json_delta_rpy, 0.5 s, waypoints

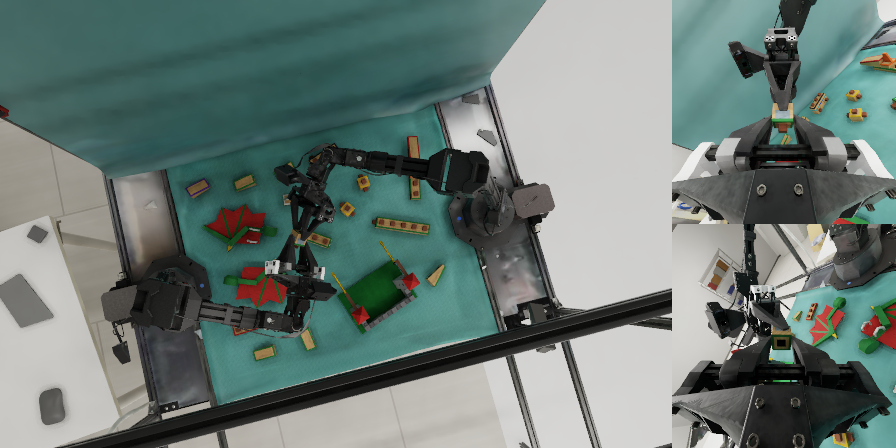R 51 68 260, -76 58 -29, 58 41 -70, 31. L 36 79 254, 95 -29 -8, -27 -71 -65, 31. Camera -94 22 1495, 12 -4 -99, -24 -97 1

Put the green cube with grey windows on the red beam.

{"right": {"position": {"x": -0.1, "y": 0.4, "z": 0.1}, "rotation": {"roll": -0.1, "pitch": 0.0, "yaw": -0.2}, "grip": 0.75}, "left": {"position": {"x": -0.4, "y": -0.9, "z": -1.0}, "rotation": {"roll": 0.1, "pitch": 0.2, "yaw": 0.0}, "grip": 0.00}}
